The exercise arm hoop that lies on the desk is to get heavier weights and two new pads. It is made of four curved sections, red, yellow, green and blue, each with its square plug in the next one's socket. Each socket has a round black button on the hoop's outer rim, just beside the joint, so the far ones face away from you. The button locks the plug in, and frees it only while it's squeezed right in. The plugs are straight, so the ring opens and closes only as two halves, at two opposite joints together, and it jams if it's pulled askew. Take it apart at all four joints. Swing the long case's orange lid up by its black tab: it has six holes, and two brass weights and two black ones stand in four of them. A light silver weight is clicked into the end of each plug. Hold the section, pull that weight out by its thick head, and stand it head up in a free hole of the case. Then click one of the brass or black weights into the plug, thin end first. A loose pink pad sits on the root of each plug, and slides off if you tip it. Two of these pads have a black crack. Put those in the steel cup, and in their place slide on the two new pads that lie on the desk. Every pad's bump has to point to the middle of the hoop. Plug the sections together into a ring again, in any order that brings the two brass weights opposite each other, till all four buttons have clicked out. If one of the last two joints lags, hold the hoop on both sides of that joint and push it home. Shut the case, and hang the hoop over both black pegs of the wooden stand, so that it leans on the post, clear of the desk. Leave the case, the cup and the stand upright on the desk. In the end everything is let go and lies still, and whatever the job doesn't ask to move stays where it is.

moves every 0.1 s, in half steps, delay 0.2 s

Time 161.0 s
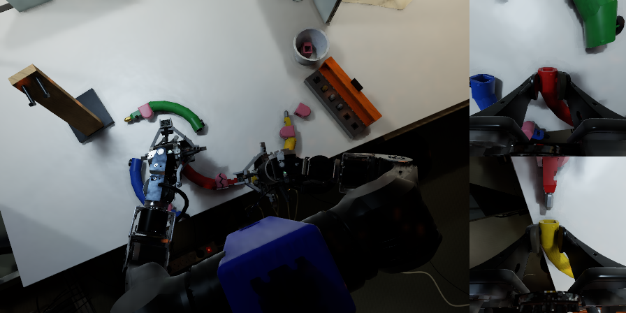C580 R519722270475597495482500598030e582657264 L464723288495597524598500518030e460664223

R486472536505548503490 L457474458
R475480542505562503490 L444488440
R458488543504570505490 L451496445
R444492539501572507490 L466498460
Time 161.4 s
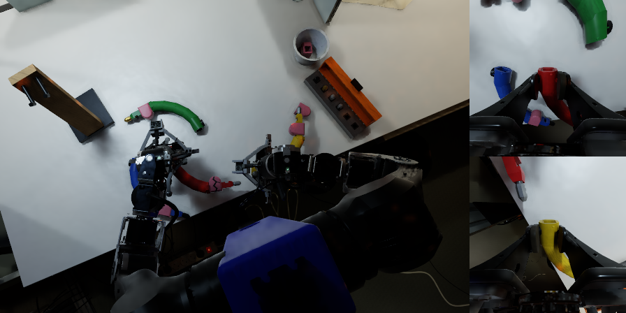C580 R519715274474597503501497600030e584656263 L460716286495596526599500517030e456663219

R436498539498572507490 L489496483
R431502540497572505490 L500494497
R421504540497572505490 L504494502
R417504541497572505490 L504494502
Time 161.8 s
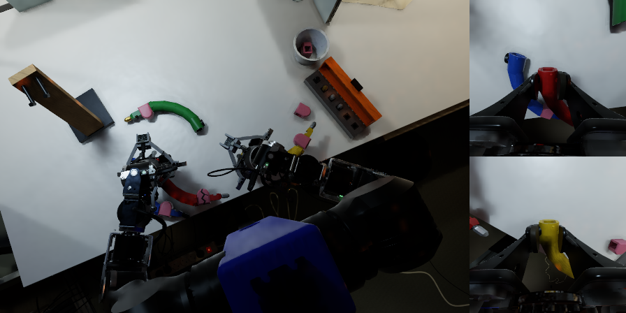C580 R510714284479596519555496583030e571663257 L453716277494597524598501518030e452661211

R422506535495564507490 L504494502
R426506531497556505490 L504496502
R447524521497538503490 L503498503
R460538515497522503490
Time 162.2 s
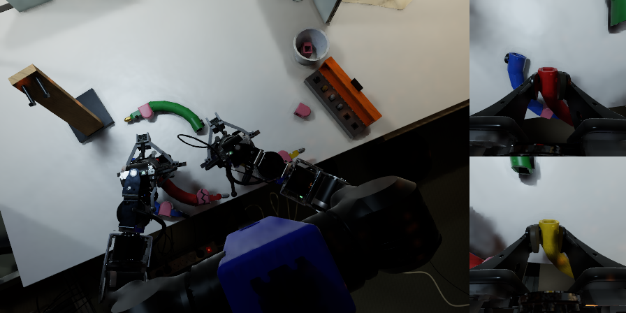C580 R498716291488596524587499548030e552667255 L453716277495597525598501517030e451661211

R481542505498512501490e460498484
R493538501e473498484
R493522495
R494508492
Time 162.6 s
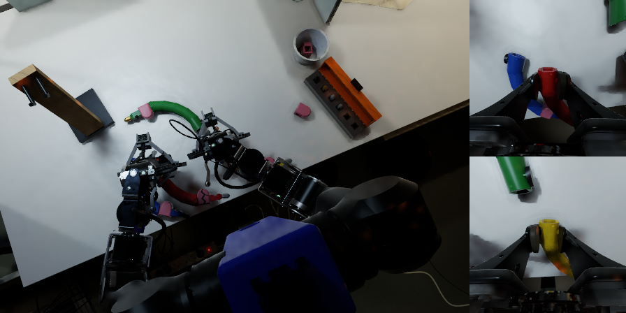C580 R493723295491596525594499534030e542667254 L453715277496597525599500517030e451661211

R496502495
R495500497
R496500498
R495500497
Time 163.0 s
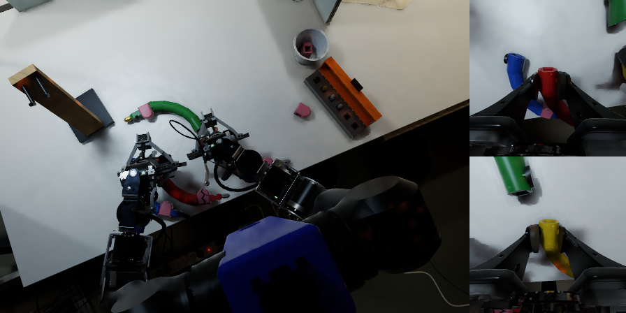C580 R492725295491596526594500534030e541667253 L453715277496597525599500517030e451661211

R496498498
hold
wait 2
R500500500500500500532
R500500500500500500532
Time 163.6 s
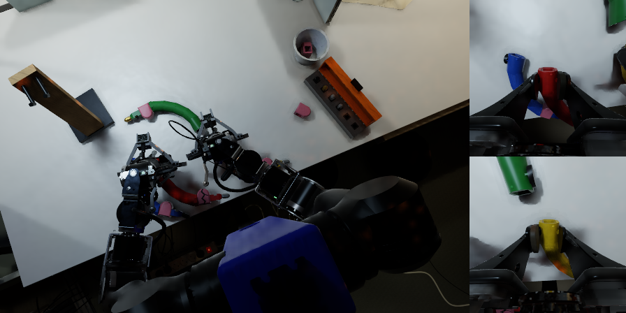C580 R492725294491596526594500534030e541666253 L453715277496597525599500517030e451661211

R500500500500500500526
R500500500500500500507
hold
hold
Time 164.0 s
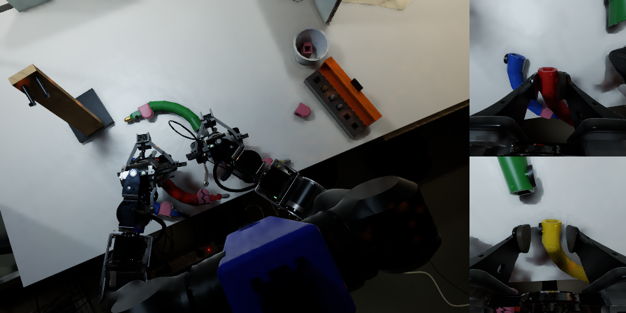C580 R492725294491596525594500534061e541667253 L453715277496597525599500517030e451661211

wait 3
R501472502
R503446500
R520432499510496515500 L487486519508502494490
R540434495516492526500 L474472540514504486490
R578436478524488537500 L448452575527506480490
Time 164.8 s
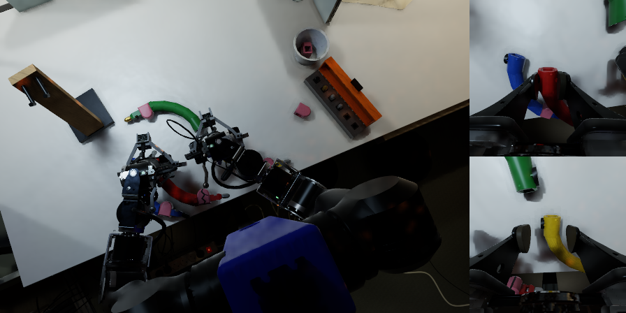C580 R491718294488596525594502535061e544667252 L454715278498597526599498516030e451661211

R596432468531486549500e661480396 L435438600536506475490
R608434461537488550500e666454381 L449434614542502470490
R605440454537490547500 L474438618547498466490
R589450454537492537500 L526452609547494466490
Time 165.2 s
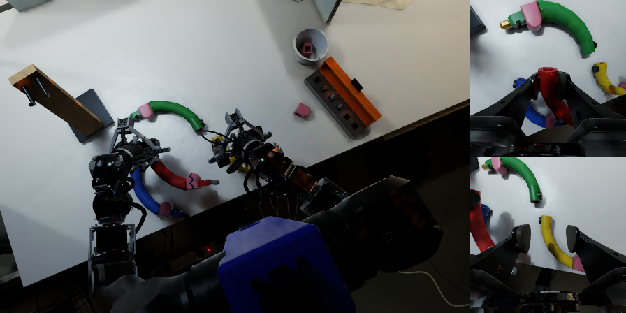C580 R502701293456579542586524546061e566665240 L448707292518588544597477508030e447659216

R579460457536494527500 L573462598544492468490
R553476466524494516500 L614476576538494471490
R538490473514496507500 L633488558533492474490
R518496487507498502500 L629498538523492481490
